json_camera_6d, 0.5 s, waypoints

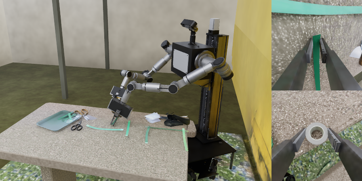R -186 141 2048, -42 89 -15, -73 -24 65, 41. L -162 233 1786, -42 83 36, -87 -48 9, 13. Camera 851, 0 -94 -34
{"right": {"position": [-0.186, 0.141, 2.048], "rotation": [-0.542, -0.381, -0.749, -0.726, -0.236, 0.646], "gripper": 0.041}, "left": {"position": [-0.162, 0.233, 1.786], "rotation": [-0.252, 0.276, -0.928, -0.871, -0.483, 0.093], "gripper": 0.013}}

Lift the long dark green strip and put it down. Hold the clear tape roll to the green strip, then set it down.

{"right": {"position": [-0.181, 0.120, 2.039], "rotation": [-0.544, -0.383, -0.747, -0.724, -0.235, 0.648], "gripper": 0.035}, "left": {"position": [-0.161, 0.214, 1.767], "rotation": [-0.252, 0.275, -0.928, -0.870, -0.483, 0.093], "gripper": 0.006}}
